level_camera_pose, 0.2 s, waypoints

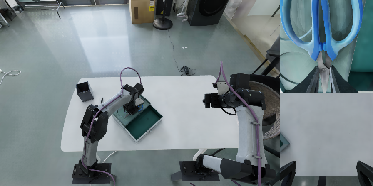R 378 631 372, -2 88 47, 100 1 1, 90. L -67 843 415, -6 100 2, 69 5 -73, 15. Camera 935, 0 83 56, 100 1 0
R594658343498588547600501501090 L483711354494600502569505427015

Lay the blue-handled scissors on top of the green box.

L482709357495600503567505426000
